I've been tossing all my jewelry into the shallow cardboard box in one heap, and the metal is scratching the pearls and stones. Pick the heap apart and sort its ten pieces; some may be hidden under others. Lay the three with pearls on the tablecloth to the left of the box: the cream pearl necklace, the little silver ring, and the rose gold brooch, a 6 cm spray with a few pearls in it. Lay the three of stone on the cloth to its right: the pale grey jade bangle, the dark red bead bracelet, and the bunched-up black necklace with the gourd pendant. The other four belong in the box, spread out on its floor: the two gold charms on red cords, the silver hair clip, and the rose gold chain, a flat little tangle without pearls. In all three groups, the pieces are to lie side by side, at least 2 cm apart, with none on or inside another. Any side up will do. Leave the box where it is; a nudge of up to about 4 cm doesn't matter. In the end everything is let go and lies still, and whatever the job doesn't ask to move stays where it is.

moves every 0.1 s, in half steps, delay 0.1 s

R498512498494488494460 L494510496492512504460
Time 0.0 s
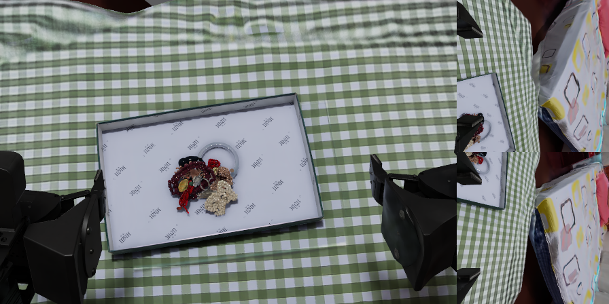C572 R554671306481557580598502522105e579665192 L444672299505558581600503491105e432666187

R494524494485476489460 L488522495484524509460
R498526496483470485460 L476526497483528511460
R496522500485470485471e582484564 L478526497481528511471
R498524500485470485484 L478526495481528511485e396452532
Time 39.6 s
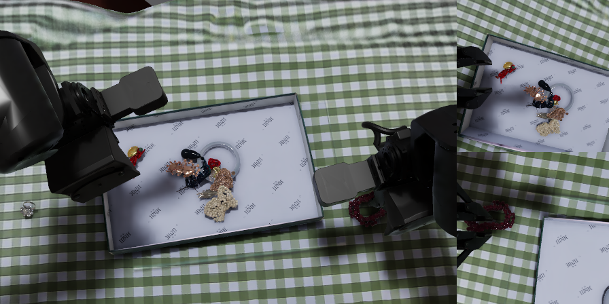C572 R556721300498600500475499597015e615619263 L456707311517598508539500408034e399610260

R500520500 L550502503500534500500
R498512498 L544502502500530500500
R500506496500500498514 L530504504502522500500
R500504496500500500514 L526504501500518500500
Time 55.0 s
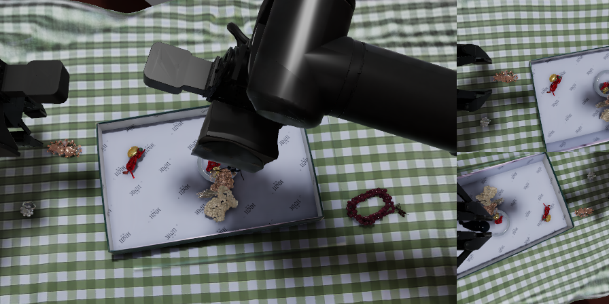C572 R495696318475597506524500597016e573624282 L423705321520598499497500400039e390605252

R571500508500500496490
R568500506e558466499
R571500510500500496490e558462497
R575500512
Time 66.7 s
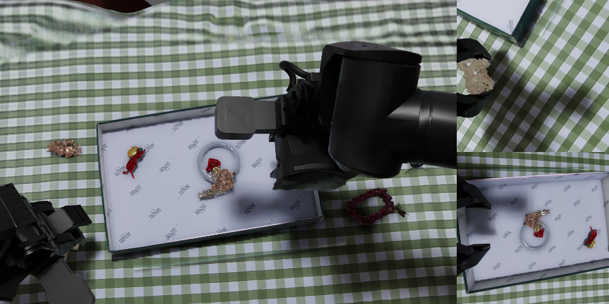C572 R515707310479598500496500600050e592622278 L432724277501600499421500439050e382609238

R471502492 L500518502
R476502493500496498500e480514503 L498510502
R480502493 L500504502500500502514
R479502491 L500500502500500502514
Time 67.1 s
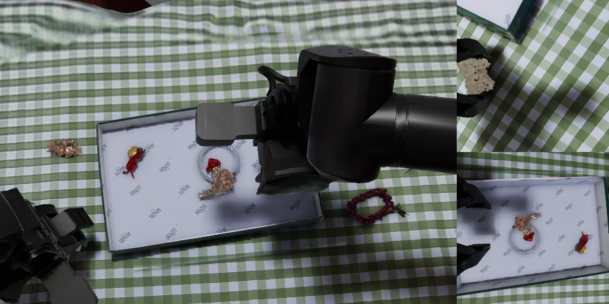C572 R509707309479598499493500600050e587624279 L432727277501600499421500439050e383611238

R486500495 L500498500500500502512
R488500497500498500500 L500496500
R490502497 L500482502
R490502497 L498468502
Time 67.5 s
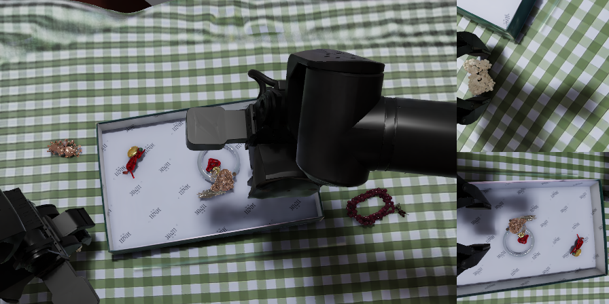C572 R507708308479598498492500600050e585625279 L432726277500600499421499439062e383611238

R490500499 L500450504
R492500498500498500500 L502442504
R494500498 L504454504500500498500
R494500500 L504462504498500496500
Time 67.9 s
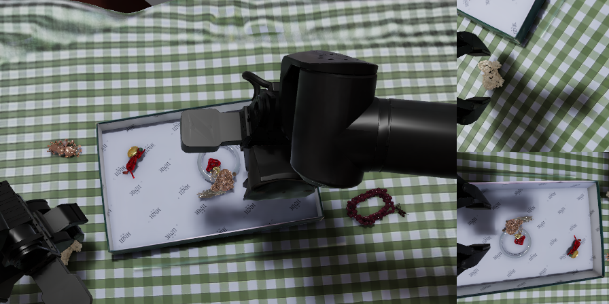C572 R505708307479598498492500600050e584625279 L432717277500600499421499439062e381607234

R494500500 L500466502498500496500
L498468506498500496500
L500474502
R498500500 L500478504
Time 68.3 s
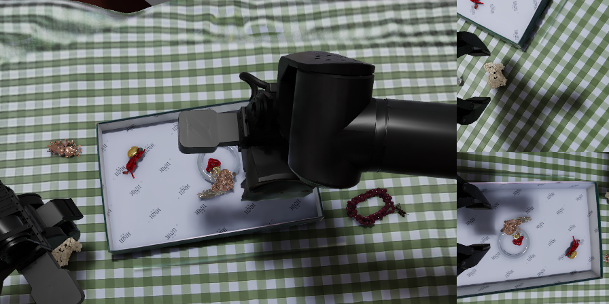C572 R504708307479598498491500600050e584625279 L432711277502600496421500439062e379605231

L500484502498500498500
L500486502
L498486504
R498500500 L498486502500500498500
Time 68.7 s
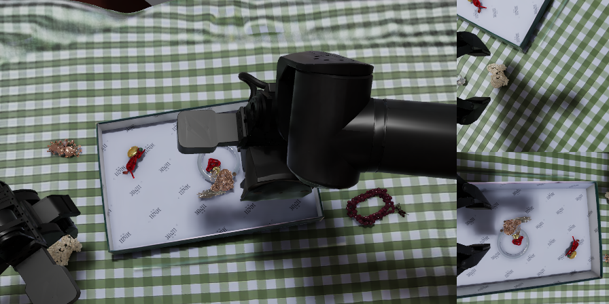C572 R504708307479598498491500600050e583625279 L432708277503600495421500439062e379604230

L500486502
L498492504
L500496504
hold
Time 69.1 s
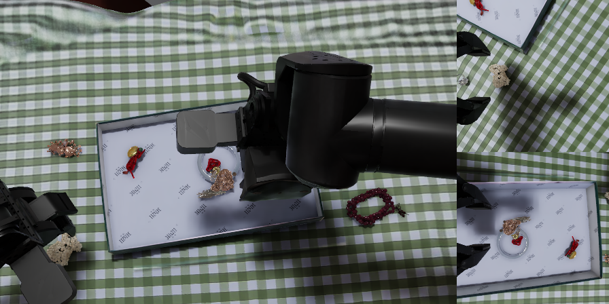C572 R504708307479598498491500600050e583625279 L432706277504600495421500439062e378604229

hold
hold
R475510489502492494474
R449520481501486490474
R432524472501484488481
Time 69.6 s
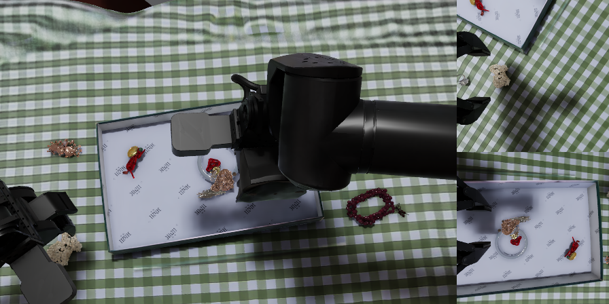C572 R501709306481598498488500599036e579626280 L432706277504600495421500439062e378604229

R437524476503486486495
R445532479503486484500
R457536482503488486500
R475528491501494490500
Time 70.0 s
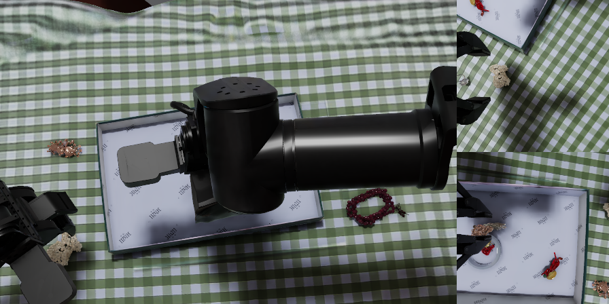C572 R489714301491600498479500598025e562627282 L432706277504600495421500439062e378604229

R490528495502498492500
R498532498502500492500
R500534496502500492500
R500528498502500492500
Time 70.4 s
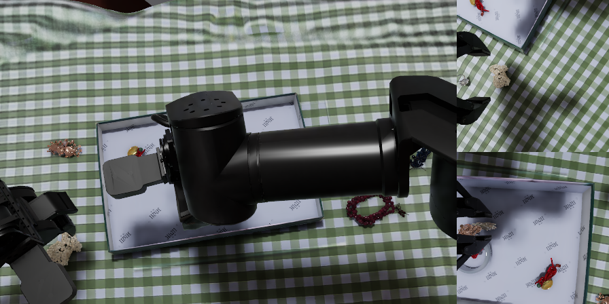C572 R487720301497600500477500597025e554628281 L432706277504600495421500439062e378604229

R500518496
R500514496
R500514498
R500516498
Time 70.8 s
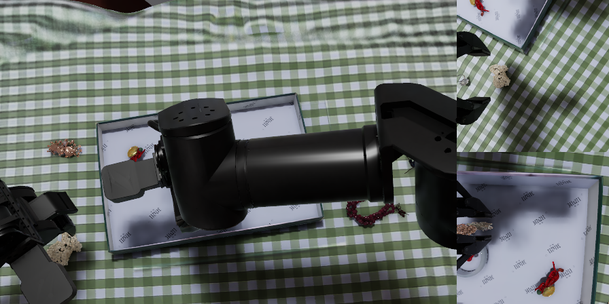C572 R487723301500600500477500597025e551629280 L432706277504600495421500439062e378604229

R500516498
R500516498
R500512498e502516492
R500506498e504514492
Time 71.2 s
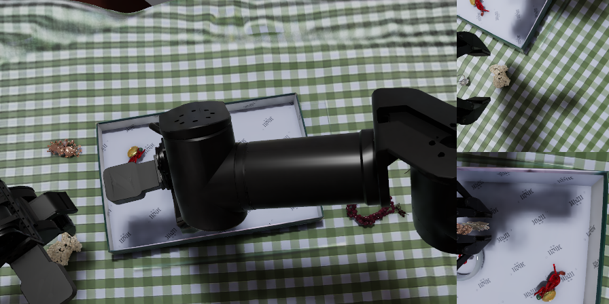C572 R487726301500600501477499597025e551631279 L432706277504600495421500439062e378604229

R500504494
R502502496
hold
hold
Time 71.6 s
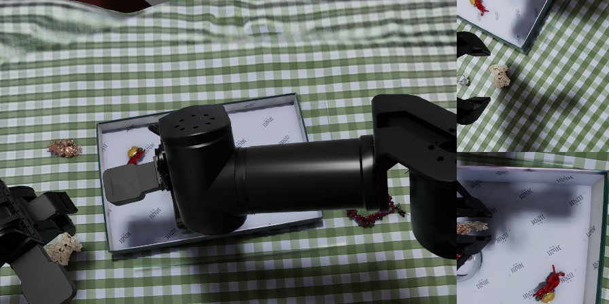C572 R487726301500600500477500597025e551632278 L432706277504600495421500439062e378604229

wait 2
R500500500500500500475
R498502500498500500475
R498502500498500500485
R498500500500500500486
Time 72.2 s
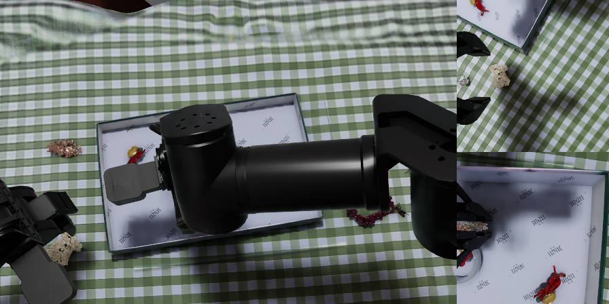C572 R487726300500600500477500597014e551632278 L432706277504600495421500439062e378604229

R496498494500498502486
R493496488500498502486
R489494477
R486492471
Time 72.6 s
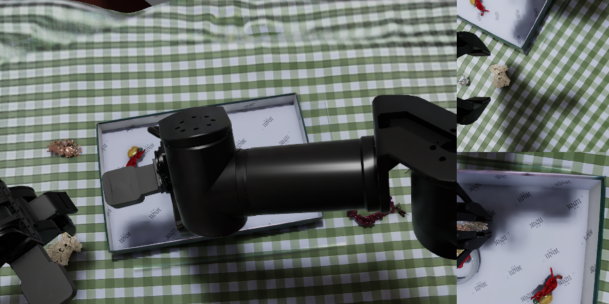C572 R486726299500600500477500597014e551633278 L432706277504600495421500439062e378604229

R482494467
R484498469
R489504481e499538476
R491508484e501538474
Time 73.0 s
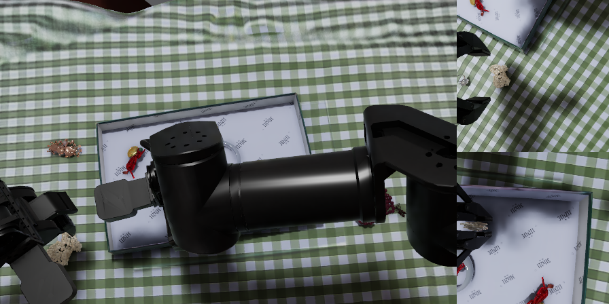C572 R484725295500600501476499597014e550635276 L432706277504600495421500439062e378604229

R495510484
R500508492
R500500500500502500514
R500498500500500500510
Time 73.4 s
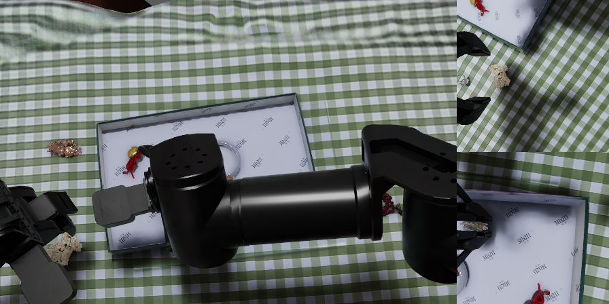C572 R483726293500600500477500597015e551639273 L432706277504600495421500439062e378604229

R498496500500500500508
R498496500e500506496
R500480502e502500500
R500470496
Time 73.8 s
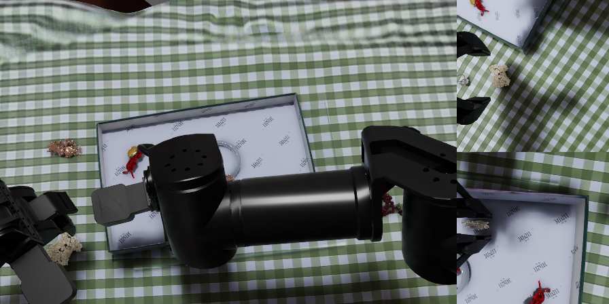C572 R483725293500600500477500597023e551639273 L432706277504600495421500439062e378604229

R498448500500496500500
R498434504500492502500
R498444506498476506500
R502462506496466508500
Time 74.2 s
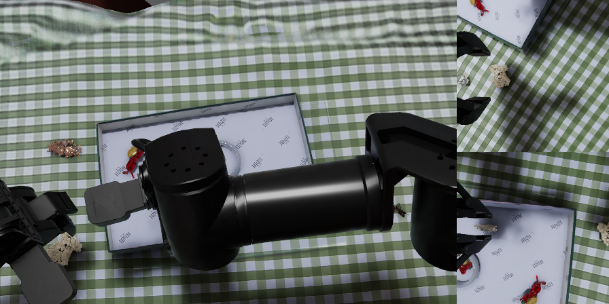C572 R482716292498600499472501596023e553635276 L432706277504600495421500439062e378604229

R504470506498462506500
R504472506498462506500
R504472508496460508500
R507476512496462508500
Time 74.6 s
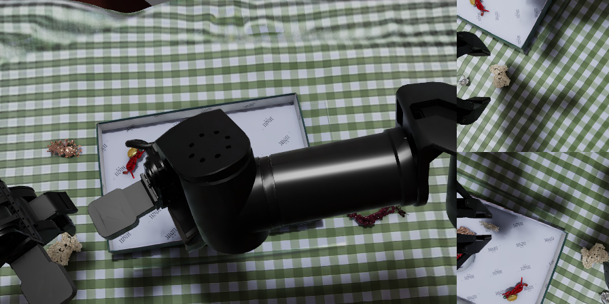C572 R482710292493600494447501585023e560628281 L432706277504600495421500439062e378604229

R509480516500462504528
R511484517502462500528
R517492525504462498520
R522498533508462496505e510484505
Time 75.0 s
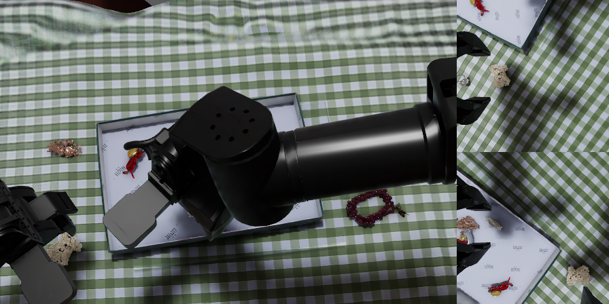C572 R483706293492599491425500567048e564622284 L432706277504600495421500439062e378604229

R524502535508462494500e508488504
R522504533506464494500
R522504535508464496500
R522502537508462496500
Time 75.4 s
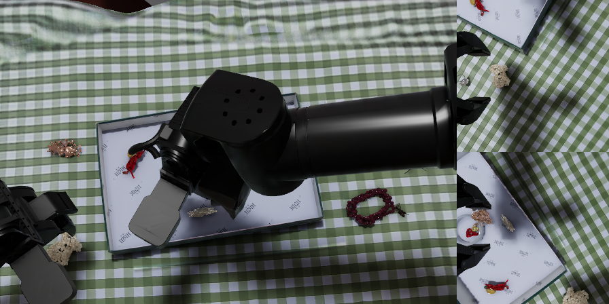C572 R487707299497600494410500544050e566618285 L432706277504600495421500439062e378604229

R522502535506462498500
R522502539508462498500e500494502
R520502535506466498500e498500500
R516504527502472498500
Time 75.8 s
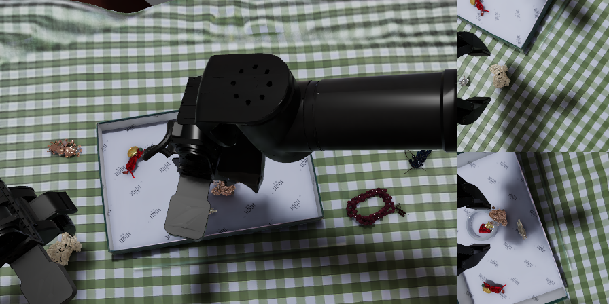C572 R491707305499600498401499517050e565616286 L432706277504600495421500439062e378604229

R511502521502478500500
R507500514502486500500
R507500514502490498500
R507500514502486498500
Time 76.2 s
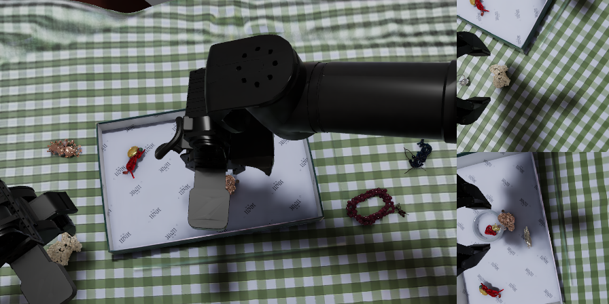C572 R493708308499600499400499503050e565615286 L432706277504600495421500439062e378604229

R507500516502484500500e498508498
R507500516502484500500e498510496
R507502512500486500500
R505500510500492500500
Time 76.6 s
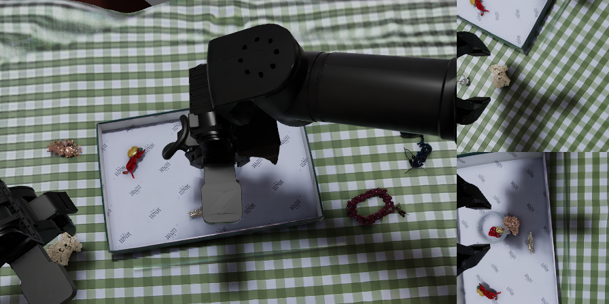C572 R494708310500600500400500492050e564616286 L432706277504600495421500439062e378604229

R500498506
hold
hold
hold
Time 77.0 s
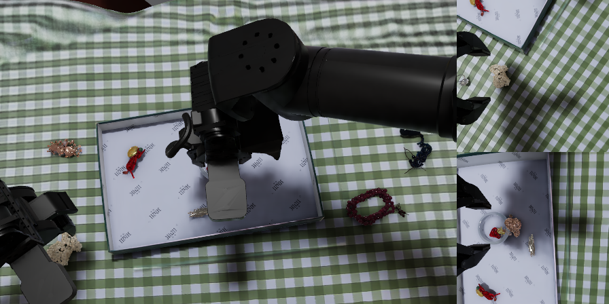C572 R494708311500600500401500490050e564616286 L432706277504600495421500439062e378604229

hold
R503518482
R506538464500498500500
R507554452
R508550460498498498500
R506538472
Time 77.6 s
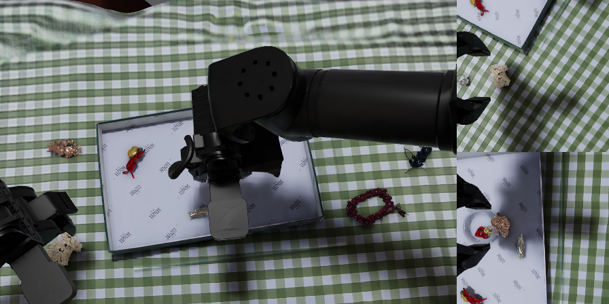C572 R495715306500600500401500489050e565619285 L432706277504600495421500439062e378604229

R503532486500498500500e501532488
R500530492e497532486
R500530494
R500524496
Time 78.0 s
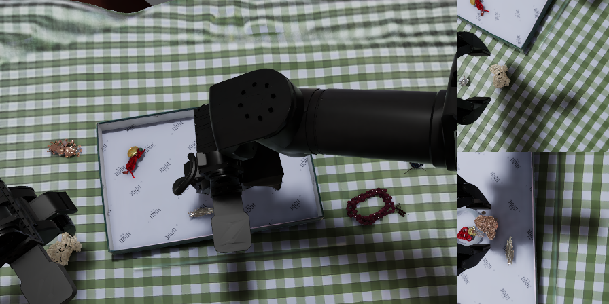C572 R495721303500600500401500487050e564624283 L432706277504600495421500439062e378604229

R500514496
R502514498
R500514498
R500516498e497520490
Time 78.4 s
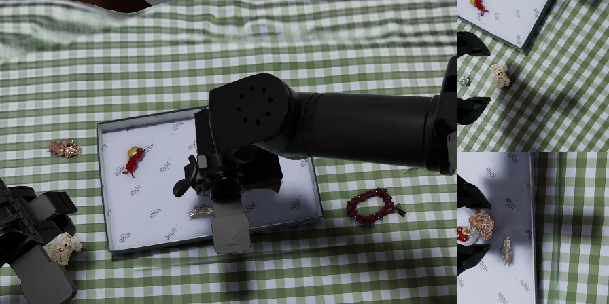C572 R495724303500600500401500488050e563626282 L432706277504600495421500439062e378604229

R500516498e497522490
R500514496
R500508496
R498504498
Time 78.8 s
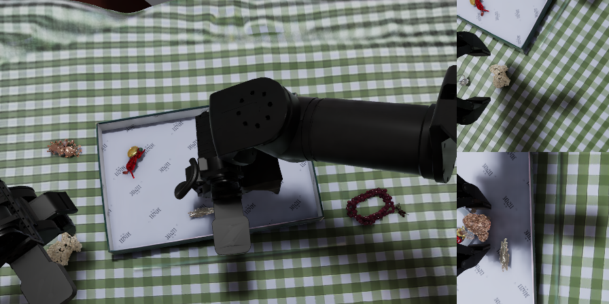C572 R496727303500600500401500488050e563628281 L432706277504600495421500439062e378604229

hold
hold
hold
hold
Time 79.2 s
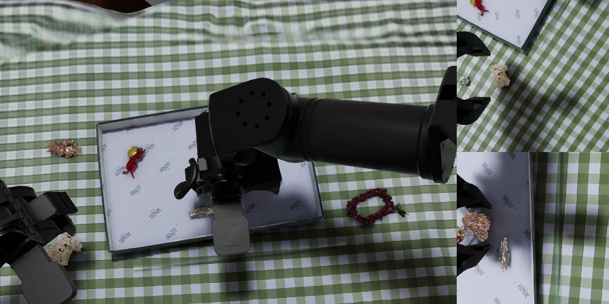C572 R495727303500600500401500488050e563629281 L432706277504600495421500439062e378604229

R500502496
R500502496
R500502496500498500460
R500500500500498500460
R502500500500500500460
R504502500500500498465
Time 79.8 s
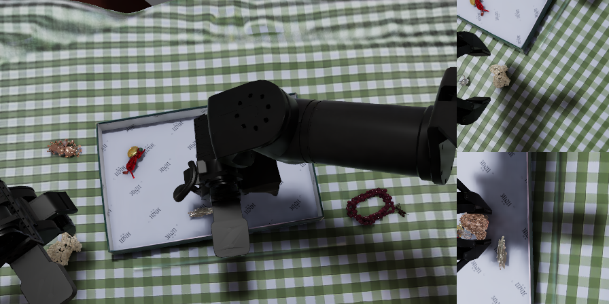C572 R495727302499600500401499487035e563629281 L432706277504600495421500439062e378604229

R504502500500500498466
R504502500500500498466
R504492500
R504484500
R498464502
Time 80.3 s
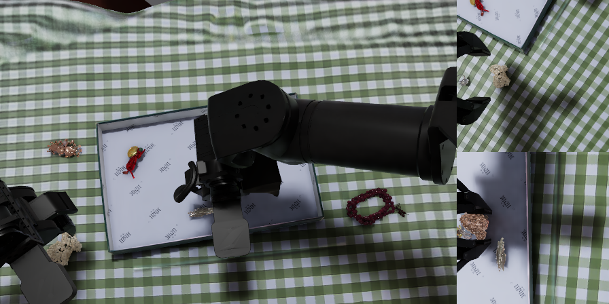C572 R496727302501600500401501487035e563628281 L432706277504600495421500439062e378604229

R494448504
R507438512e534486506
R519436517e544484504
R533438522
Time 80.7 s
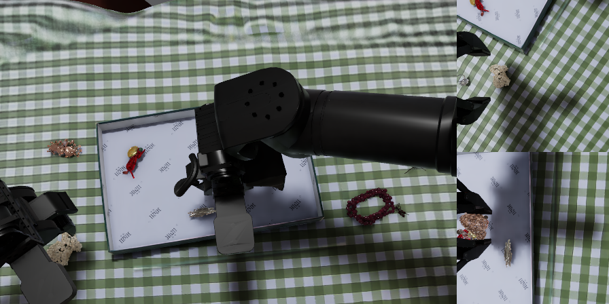C572 R498718303502600500401502487035e568625282 L432706277504600495421500439062e378604229

R540438526
R527458521
R507480512
R496494500
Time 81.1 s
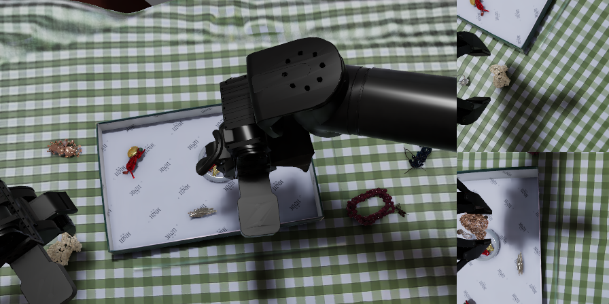C572 R504709306501600500401501487035e575621283 L432706277504600495421500439062e378604229

R496496500
R496496502
R496496502
R496496502
R498498500
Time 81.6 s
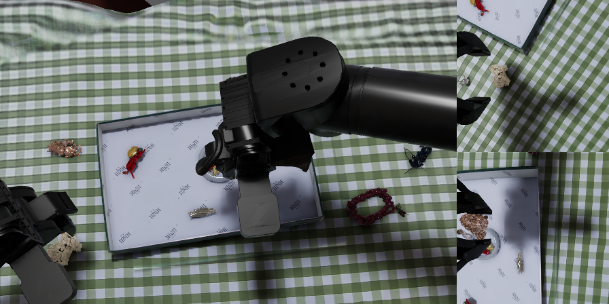C572 R504708306501600500401501487035e576621283 L432706277504600495421500439062e378604229

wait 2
R522510493
R545520487
R565530482
R565530480
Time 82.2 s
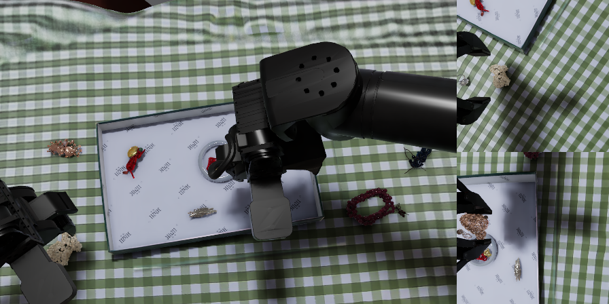C572 R509710305500600500401500487035e580622282 L432706277504600495421500439062e378604229

R549542483
R535554486
R519556489
R512554493
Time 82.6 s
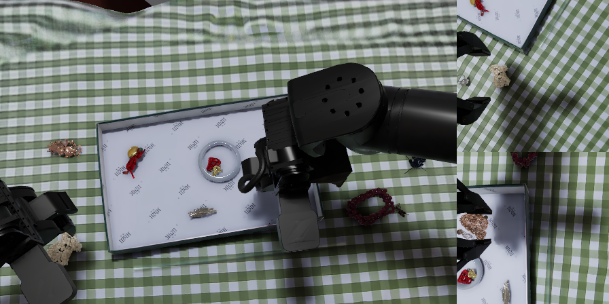C572 R517718303500600501401500487035e585624279 L432706277504600495421500439062e378604229

R502540496
R502532494
R502520496
R502514496
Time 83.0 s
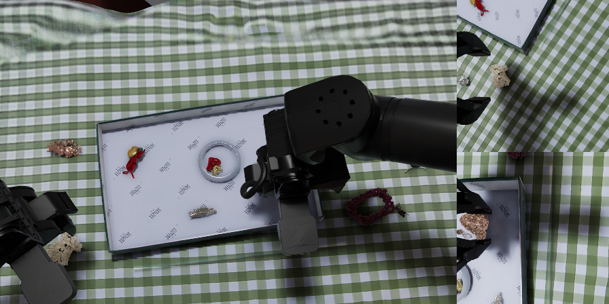C572 R517725303500600500401500487035e584627279 L432706277504600495421500439062e378604229

R502506498500500502514
R502502498500500502514
R504498498500500500513
R502496498
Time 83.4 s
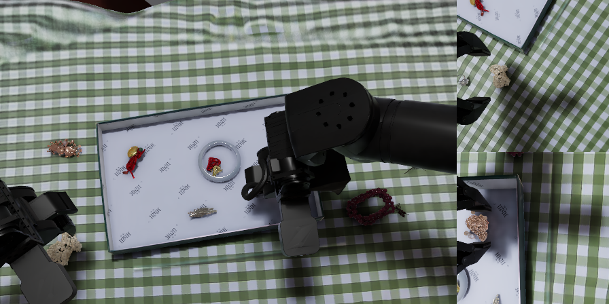C572 R517726303499600500401499487046e584627279 L432706277504600495421500439062e378604229

R502484500
R502470502
R502440502
R502418502
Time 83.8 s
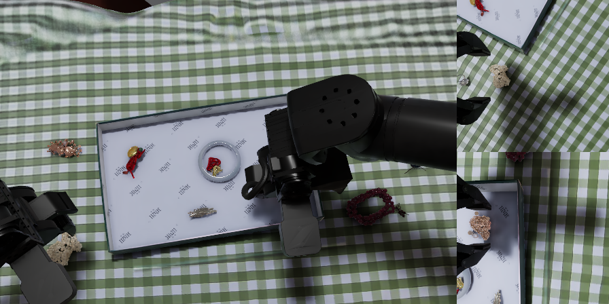C572 R518722302500600500401500487048e585625279 L432706277504600495421500439062e378604229

R487416515500504502538
R475424523500506502538
R460458536502504500528
R446488543502502500509e445508515
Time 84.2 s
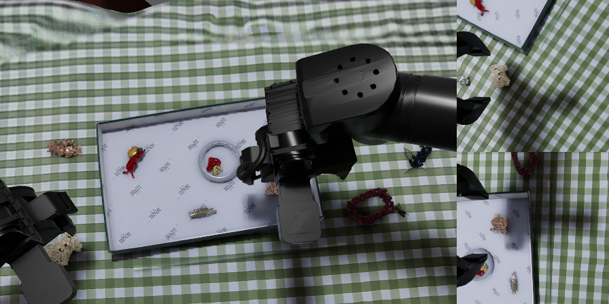C572 R515707305499600499401499489081e586620280 L432706277504600495421500439062e378604229

R444504545e433514514
R446508543500504500500
R450508539
R458506534500504500500
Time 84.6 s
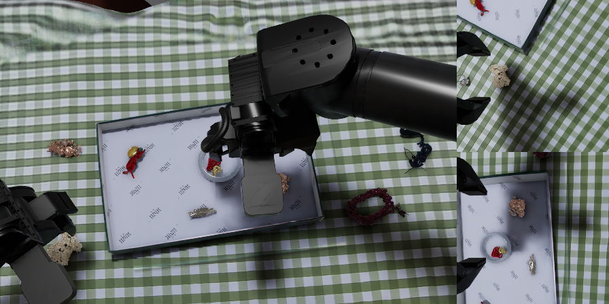C572 R504707313500600500400500491086e574621283 L432706277504600495421500439062e378604229

R466504530
R481502517
R485502513
R485502513
